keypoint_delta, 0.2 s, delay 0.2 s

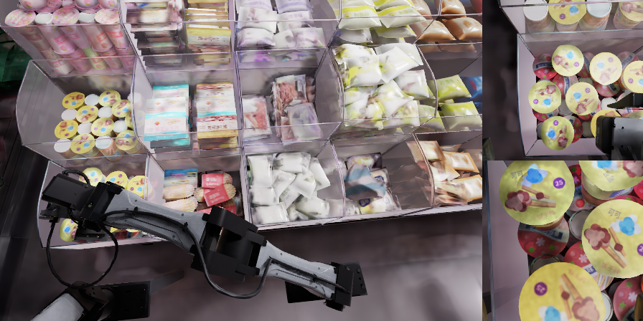R -369 620 95, -56 83 -2, -2 2 100, 81. L -455 383 113, -4 85 52, 100 -1 9, 81. Camera 705, 4 92 40, 100 -4 0

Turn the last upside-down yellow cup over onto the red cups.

R547417510492496498492493507 L500500500504500501495499500
